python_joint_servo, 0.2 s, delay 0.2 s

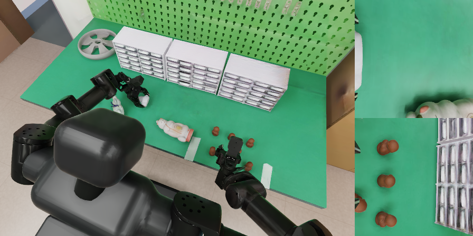R joints -45 -88 91 -135 -85 -3 -45, 393 -299 149, 77 3 -64, 3 -100 0, 55. L joints -43 31 -43 -44 1 -2 -71, 549 225 38, 9 -64 -77, -99 -14 1, 80. Camera -16 -218 1040, 46 20 -87, 39 -92 0
right.servo_j([-0.790, -1.531, 1.587, -2.348, -1.480, -0.059, -0.793])
right.gripper.move(0.055)
left.servo_j([-0.754, 0.532, -0.758, -0.768, 0.014, -0.031, -1.231])
left.gripper.move(0.080)

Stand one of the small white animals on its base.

left.servo_j([-0.667, 0.709, -0.720, -1.080, 0.026, -0.013, -1.216])
left.gripper.move(0.039)
